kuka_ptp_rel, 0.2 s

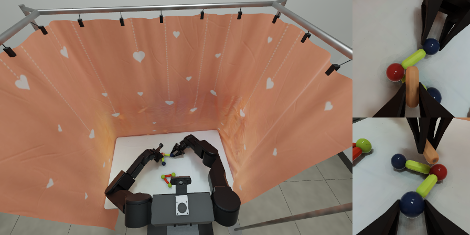R joints -62 3 82 -31 15 67 -56, 461 44 31, -40 78 -48, 88 47 4, 33. L joints 28 -35 -41 95 54 -11 -62, 437 136 63, 29 -50 -82, -72 -67 15, 17. Camera -117 26 1252, 63 -2 -78, -3 -100 -1

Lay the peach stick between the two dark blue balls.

R: GRIP(22.9)
L: PTP_REL {A1 -1.30, A2 1.03, A3 -0.20, A4 2.65, A5 -1.40, A6 4.15, A7 -0.88}
L: GRIP(1.1)
